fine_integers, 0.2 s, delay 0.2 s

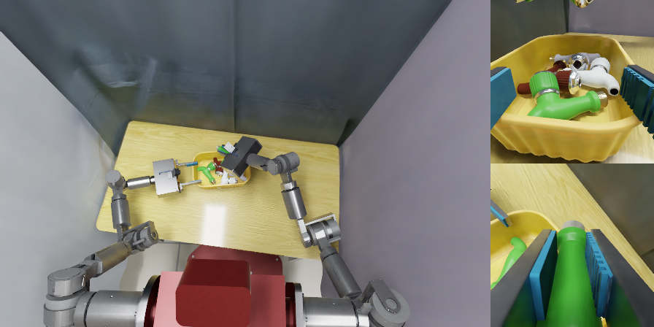R 541 50 151, 48 61 -63, 83 -56 9, 19. L 473 161 73, 27 -95 -13, -96 -28 0, 74. Camera 76 -43 1124, 39 0 -92, 3 -100 1
54118,5048,15064,-22498,-12589,-11263,1948,47250,16091,7275,15175,-11422,13363,7400

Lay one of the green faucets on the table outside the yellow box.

57707,-3972,11452,-23117,-10748,-11138,0,47135,16190,6728,15406,-11765,13179,7400
